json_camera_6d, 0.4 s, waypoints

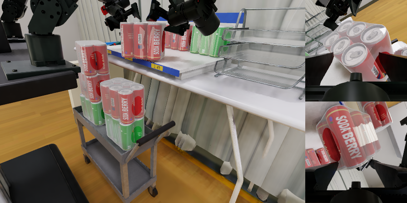R 19 -289 618, -61 -11 78, -77 -13 -62, 86. L -94 -343 715, 60 64 -48, -79 58 -22, 86. Camera 205, 2 -89 -45
{"right": {"position": [0.019, -0.289, 0.618], "rotation": [-0.164, 0.986, 0.004, -0.773, -0.126, -0.622], "gripper": 0.086}, "left": {"position": [-0.094, -0.343, 0.715], "rotation": [-0.139, -0.506, -0.851, -0.785, 0.580, -0.216], "gripper": 0.086}}

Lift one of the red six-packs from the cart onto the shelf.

{"right": {"position": [-0.010, -0.308, 0.636], "rotation": [-0.234, 0.972, -0.003, -0.723, -0.176, -0.668], "gripper": 0.086}, "left": {"position": [-0.086, -0.371, 0.708], "rotation": [-0.299, -0.486, -0.821, -0.741, 0.661, -0.121], "gripper": 0.086}}
